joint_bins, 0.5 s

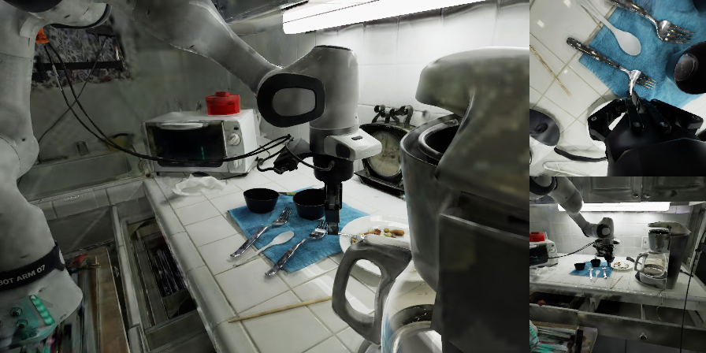R joints -17 22 -12 -110 5 132 16, 553 -286 35, 0 0 -100, 72 70 0, 10. Camera 162 -696 374, 47 81 -36, 85 -52 -7

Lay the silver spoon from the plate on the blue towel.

128 128 128 128 128 128 128 0
